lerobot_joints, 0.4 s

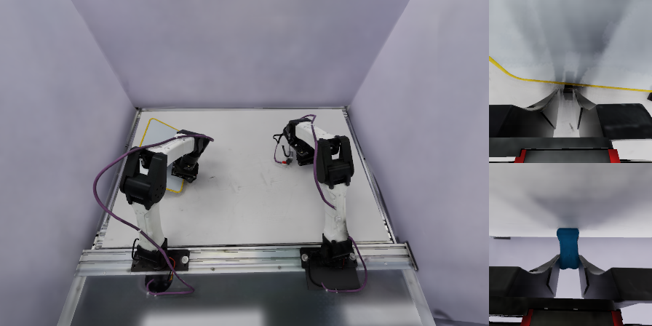R joints 11 134 103 -76 39 -65, 397 -357 54, -9 -66 -74, 99 -12 -1, 33. L joints -18 117 82 -68 -24 -112, 329 238 18, -6 46 -89, 100 3 -6, 26. Camera -109 9 853, 52 -1 -85, -2 -100 1
{"right_j1.pos": 11.3, "right_j2.pos": 134.3, "right_j3.pos": 103.4, "right_j4.pos": -76.0, "right_j5.pos": 39.3, "right_j6.pos": -65.0, "right_grip.pos": 36, "left_j1.pos": -18.4, "left_j2.pos": 117.0, "left_j3.pos": 81.7, "left_j4.pos": -67.7, "left_j5.pos": -24.1, "left_j6.pos": -112.1, "left_grip.pos": 28}

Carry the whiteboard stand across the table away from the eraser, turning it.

{"right_j1.pos": 15.4, "right_j2.pos": 138.7, "right_j3.pos": 108.8, "right_j4.pos": -80.5, "right_j5.pos": 37.5, "right_j6.pos": -59.2, "right_grip.pos": 34, "left_j1.pos": -18.9, "left_j2.pos": 116.4, "left_j3.pos": 83.4, "left_j4.pos": -69.2, "left_j5.pos": -26.2, "left_j6.pos": -112.2, "left_grip.pos": 38}
